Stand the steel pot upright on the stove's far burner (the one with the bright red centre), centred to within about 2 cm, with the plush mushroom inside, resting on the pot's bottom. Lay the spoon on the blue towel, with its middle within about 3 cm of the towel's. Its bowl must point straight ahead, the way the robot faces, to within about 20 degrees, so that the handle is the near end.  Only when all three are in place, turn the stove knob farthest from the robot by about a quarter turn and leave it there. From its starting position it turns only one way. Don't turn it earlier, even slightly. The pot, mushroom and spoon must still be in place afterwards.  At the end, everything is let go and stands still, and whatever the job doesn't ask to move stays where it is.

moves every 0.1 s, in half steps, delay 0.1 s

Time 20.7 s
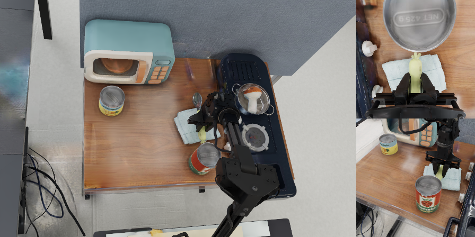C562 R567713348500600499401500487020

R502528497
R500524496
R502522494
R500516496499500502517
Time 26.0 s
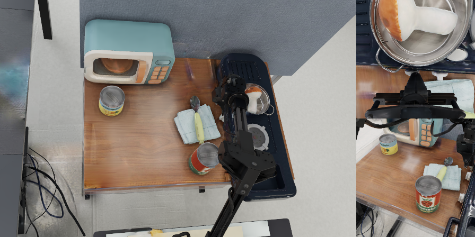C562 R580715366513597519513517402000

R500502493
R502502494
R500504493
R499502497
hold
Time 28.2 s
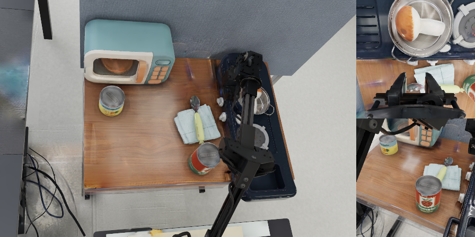C562 R580700367502600500511499401035

R498494503
R498494503
R499496502
hold
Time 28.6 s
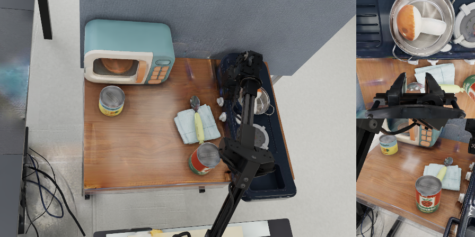C562 R580700367502600500512500401035

hold
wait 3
R494526506502500489478
R485552509501500479478
R484556506501500479488
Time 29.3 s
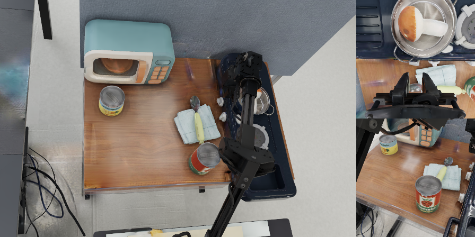C562 R580700367503600501512501401026

R480556506501498484500
R485544502498498492500
R491534499
R498518499
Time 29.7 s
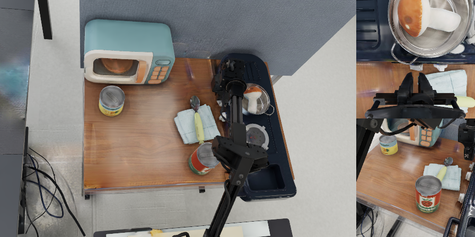C562 R578711368514599502513500401014

R498510499
R498508499
R497506501
R497506501
R498506499
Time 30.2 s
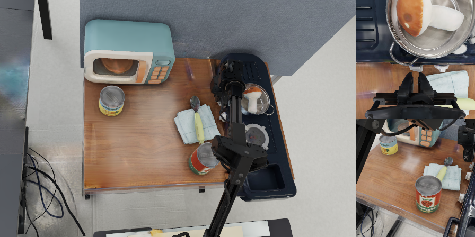C562 R578712368514599502513500401014

hold
hold
hold
hold
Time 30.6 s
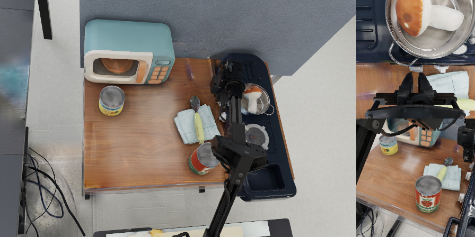C562 R578712368514599502512500401014

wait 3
R507506500
R517512499501504498500
R513516499500502500500
R508514498499498502500
R508512498
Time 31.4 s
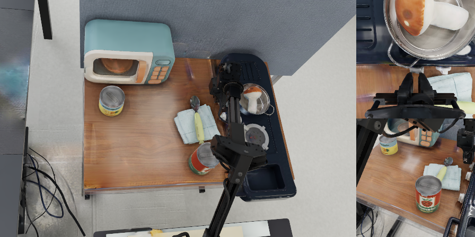C562 R578715369515599502512500401014

R507510497
R506510499
R506508499
R507506497
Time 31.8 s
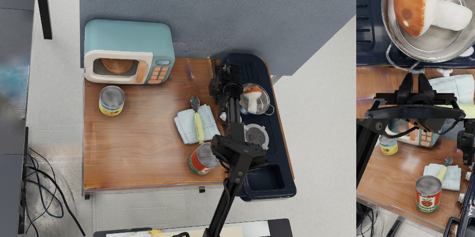C562 R578716369515599502512501401014

R507504497
R507504497
R507502497
R506502499
R506504499
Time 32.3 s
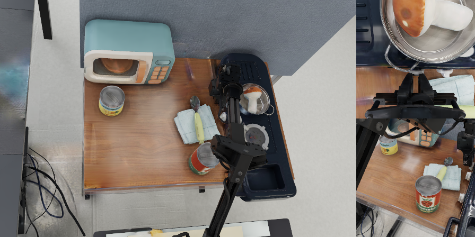C562 R578716369515599502512500401014

R503502499
R506500499
R504500500
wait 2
R492478502503500499500
R482456505
R481434500502502508526
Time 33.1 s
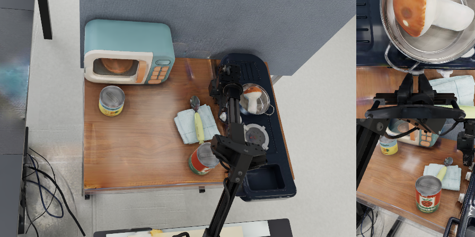C562 R578716368514599502513500401014

R479422492502500515526
R482412495505500518515
R484414495503500518500
R489446498502500511500
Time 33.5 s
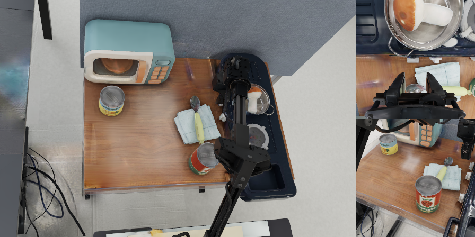C562 R576704366505600500512499401039

R493476503
R491488504
R491490504
R491490504
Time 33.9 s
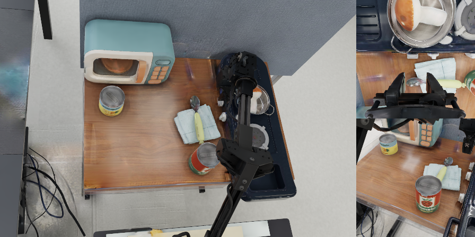C562 R576700366502600501512501401039

R490492501
R492494502
R494494501
R497496501
